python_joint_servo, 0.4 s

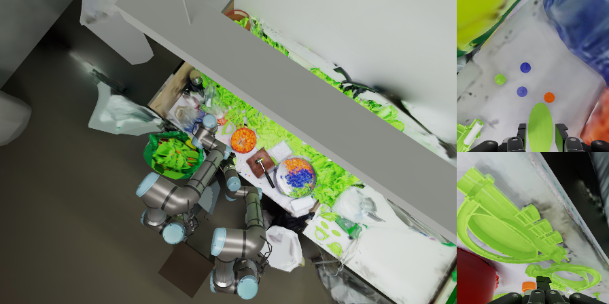R joints 120 -44 104 -196 -74 -14, 553 305 30, 46 58 -67, -78 63 0, 0. L joints 95 -58 97 -128 -90 56, 616 438 24, -1 0 -100, 78 63 0, 35. Camera 454 199 1499, 7 5 -100, 57 -82 0
right.servo_j([2.090, -0.772, 1.811, -3.416, -1.299, -0.249])
right.gripper.move(0.000)
left.servo_j([1.660, -1.009, 1.684, -2.242, -1.569, 0.981])
left.gripper.move(0.035)

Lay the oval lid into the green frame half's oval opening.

right.servo_j([2.090, -0.759, 1.809, -3.426, -1.298, -0.249])
left.servo_j([1.663, -0.990, 1.692, -2.268, -1.569, 0.981])
